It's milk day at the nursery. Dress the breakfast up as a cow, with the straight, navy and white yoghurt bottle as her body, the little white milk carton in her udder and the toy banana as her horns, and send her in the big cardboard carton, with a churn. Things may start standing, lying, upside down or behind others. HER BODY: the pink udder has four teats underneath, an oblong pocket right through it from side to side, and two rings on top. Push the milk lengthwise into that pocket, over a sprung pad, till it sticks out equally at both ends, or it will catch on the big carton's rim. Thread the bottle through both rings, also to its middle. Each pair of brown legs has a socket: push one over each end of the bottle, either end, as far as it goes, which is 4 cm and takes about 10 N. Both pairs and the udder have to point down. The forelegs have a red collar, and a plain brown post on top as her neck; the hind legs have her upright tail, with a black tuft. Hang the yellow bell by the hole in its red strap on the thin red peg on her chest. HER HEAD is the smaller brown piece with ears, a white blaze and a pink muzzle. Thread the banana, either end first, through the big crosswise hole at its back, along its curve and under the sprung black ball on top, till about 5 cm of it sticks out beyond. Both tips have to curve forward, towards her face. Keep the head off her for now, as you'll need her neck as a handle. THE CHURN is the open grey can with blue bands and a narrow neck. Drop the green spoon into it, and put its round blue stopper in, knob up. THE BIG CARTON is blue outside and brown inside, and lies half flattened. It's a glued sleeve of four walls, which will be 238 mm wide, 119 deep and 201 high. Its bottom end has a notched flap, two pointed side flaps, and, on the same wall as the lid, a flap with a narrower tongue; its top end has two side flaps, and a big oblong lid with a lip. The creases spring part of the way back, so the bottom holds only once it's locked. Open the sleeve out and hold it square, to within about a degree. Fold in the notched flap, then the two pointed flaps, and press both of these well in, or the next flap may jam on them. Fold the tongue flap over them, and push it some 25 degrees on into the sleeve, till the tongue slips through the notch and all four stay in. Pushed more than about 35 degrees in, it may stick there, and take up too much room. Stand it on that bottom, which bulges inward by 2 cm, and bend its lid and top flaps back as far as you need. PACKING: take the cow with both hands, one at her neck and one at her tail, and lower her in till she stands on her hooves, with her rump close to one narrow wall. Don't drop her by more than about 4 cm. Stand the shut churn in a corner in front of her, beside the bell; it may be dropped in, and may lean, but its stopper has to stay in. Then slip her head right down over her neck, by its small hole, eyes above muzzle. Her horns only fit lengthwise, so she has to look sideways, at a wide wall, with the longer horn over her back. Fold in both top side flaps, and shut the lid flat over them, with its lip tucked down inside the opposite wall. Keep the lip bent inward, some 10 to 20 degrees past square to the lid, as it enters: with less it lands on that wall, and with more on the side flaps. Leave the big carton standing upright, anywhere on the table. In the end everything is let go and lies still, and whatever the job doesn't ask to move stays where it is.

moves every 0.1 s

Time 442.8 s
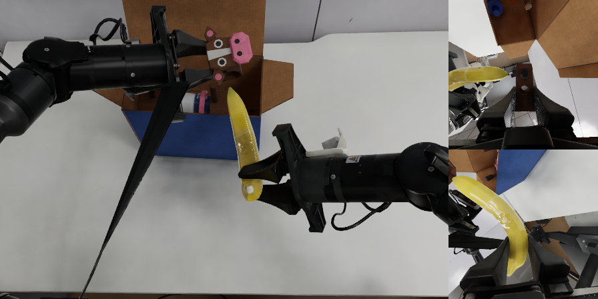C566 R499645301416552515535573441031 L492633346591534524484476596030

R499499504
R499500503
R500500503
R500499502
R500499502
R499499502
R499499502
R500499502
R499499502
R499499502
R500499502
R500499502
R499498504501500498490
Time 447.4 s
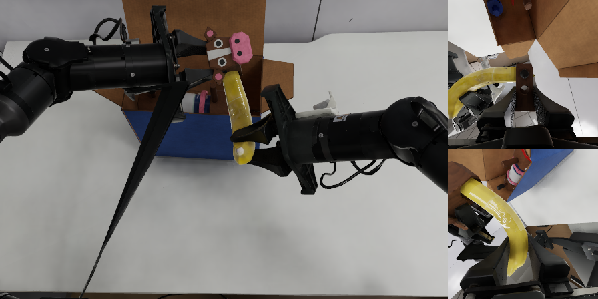C566 R497642313418555516537573443031 L492633346591534524484476596030

R499499502
R499499502
R499499501
hold
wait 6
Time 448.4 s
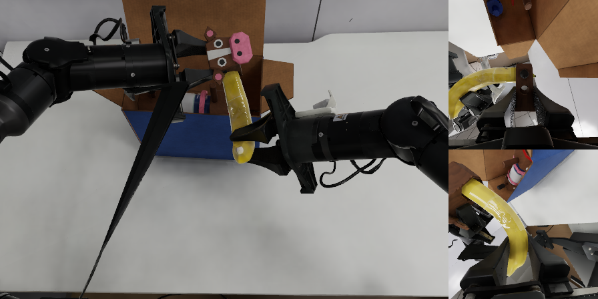C566 R497641314418554517537574443031 L492633346591534524484476596030

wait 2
R500500501
R501500501
hold
R501500501500500499490
R501500502 L500500499
R501500503
R501501504 L500500499
R501500505500500498490 L500500499500501500490
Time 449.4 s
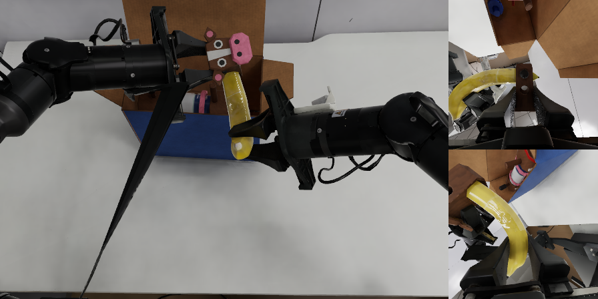C566 R496641315418554517537574443031 L492633345591534524484476596030

R501500506 L501500499
R501500506501500499490 L501500498
R501500506 L501500498
R501500505 L501500498
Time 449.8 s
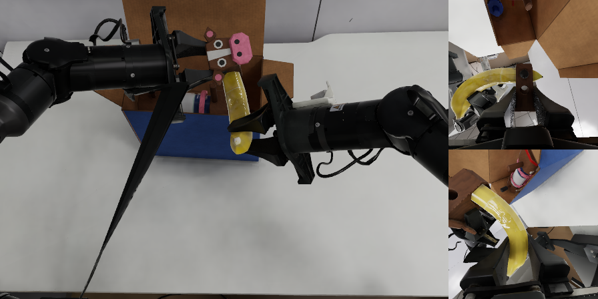C566 R496640317418554517537574444031 L492633345591534524484476596030

R500499506502500499490 L501500498
R500499506
R500499506
R501500506
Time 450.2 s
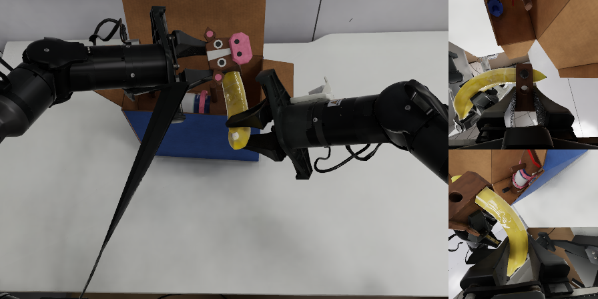C566 R495640318418554518537574444031 L492633345591534524484476596030

R501500506502500500490
R501500507
R501499507503500500490
R500498508
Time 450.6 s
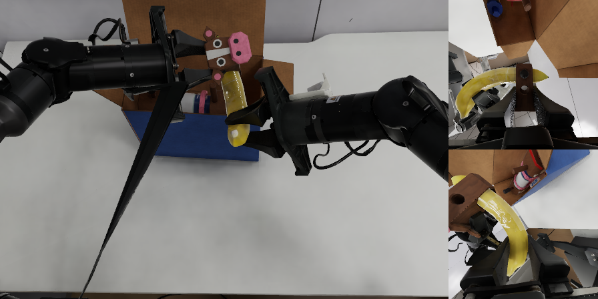C566 R495640320418554518538575446031 L491633346591534524484476596030

R500498508 L501500498
R500498508502500500490 L501500498
R500498508 L502500498
R500497509503500500490 L502500498
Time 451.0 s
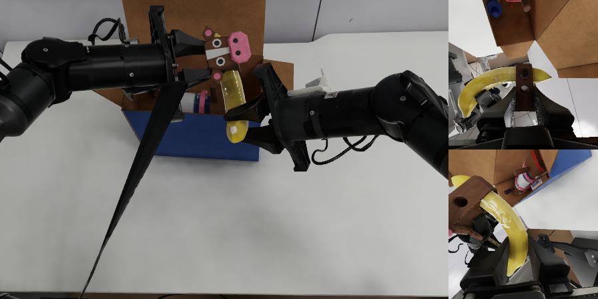C566 R495640321418554518538576447031 L491633346591534524483476596030

R500497507 L501500498
R501498506 L501500498
R501498505
R501498504 L501500499
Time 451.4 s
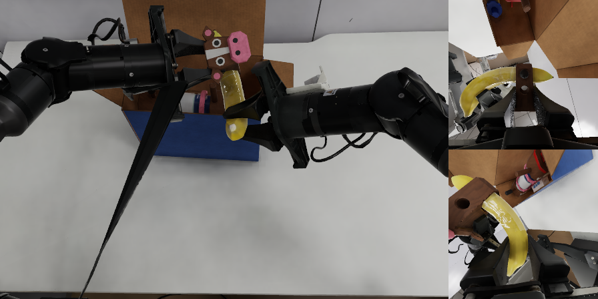C566 R494640322418554518539576448031 L491633346591534524483476596030

R501498503502500501490
R501499502 L501500500
R501499502
R501499501
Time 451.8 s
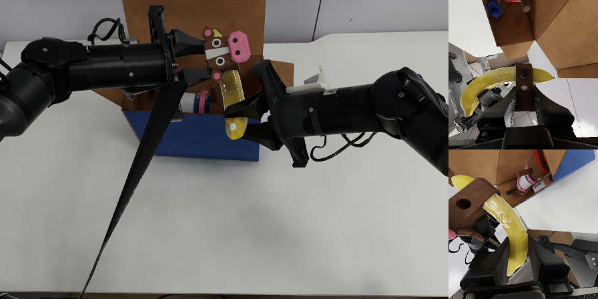C566 R494640322417553518538577448031 L491633346591534524483476596030

hold
R501499501
R502499501
R502499501
hold
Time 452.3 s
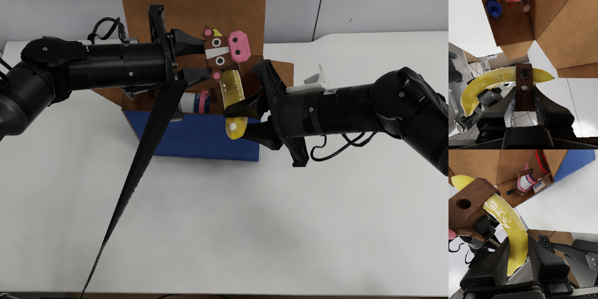C566 R494640323417553518538577449031 L491633346591533524484476596030

hold
hold
hold
R500500500
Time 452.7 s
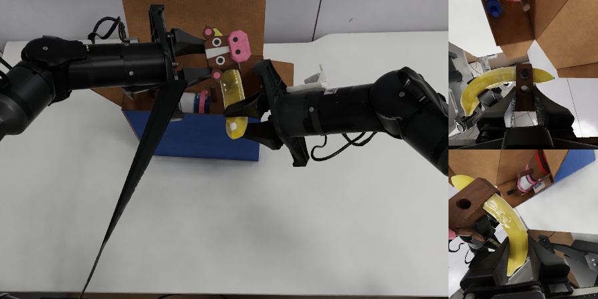C566 R494640323417553519538577449031 L491633346591533524484476596030

hold
R499500500
R498500500
R498500501
R498500502499501499490 L500500499
R498499504
R497499506500501500490 L501500498
R498499507
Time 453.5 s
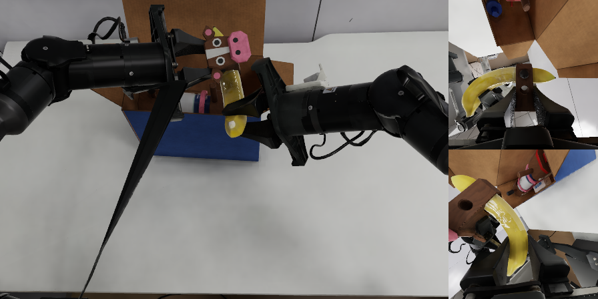C566 R494640323417553519537577448031 L491633346591534524484476596030

R498499508502500499490 L501500498
R498499506
R498500505
R498501503
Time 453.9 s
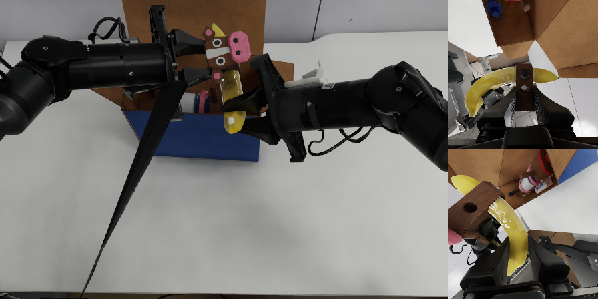C566 R494640324417553519537577448031 L491633346591534523484476596030

R498501502502499499490 L500500499
R498502501 L500500500
R499502501 L499499501
R499502501
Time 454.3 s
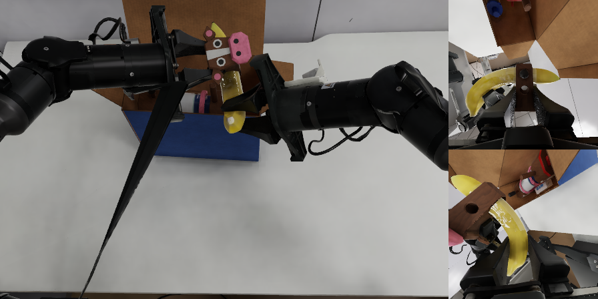C566 R494640325417553519538577449031 L492634346591534523484476596030

R499502501
hold
R499502501
R499502501
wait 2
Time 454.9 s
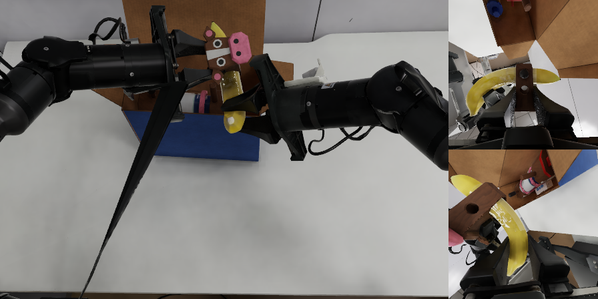C566 R494640325417553519538578450031 L492633346591534523484476596030

hold
hold
hold
R500500499500500500514
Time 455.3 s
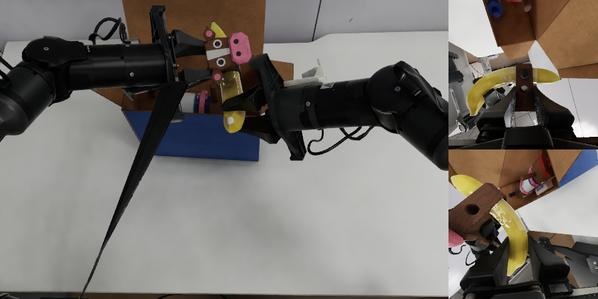C566 R493640325418553520538578450031 L492634346591534523485476596030

R500500499500500500514
R500500499500500500512
L499500502
R510495497 L499500503
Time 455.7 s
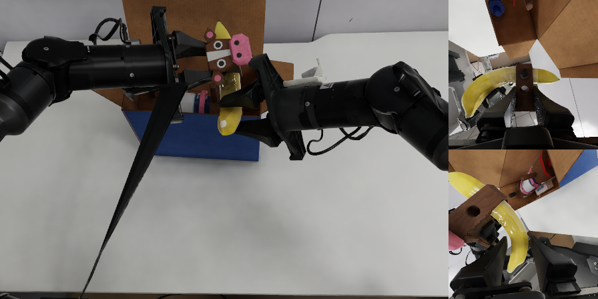C566 R493640325418553520538578450043 L492633345592534522486476596030

R520489495 L499500503
R527484492 L499500503
R531483488 L499500503
R525490489503497497500 L499500503
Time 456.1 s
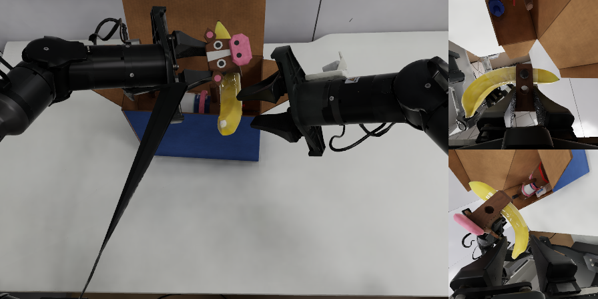C566 R501635325418552522537579451043 L492633345592534522486476596030

R520497491506495495500 L499500503
R514502494510493494500 L499500503
R512505496512493493500 L499500503
R511505496514492492500 L499499500505500505490
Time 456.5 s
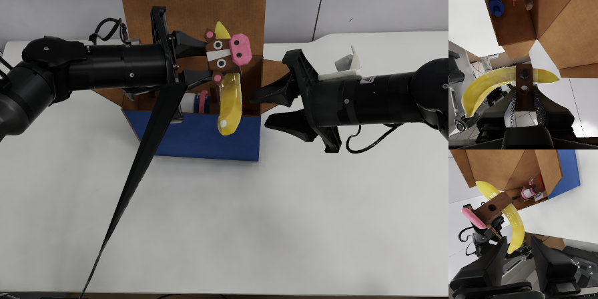C566 R505635325419555523544581462043 L492634345591534522485476596030

R511505497514492492500 L500498497511503511490
R511505499514493492500 L500496495515505515490
R511505499514493492500 L500496495517507516490
R511505500515493492500 L499497496517507517490
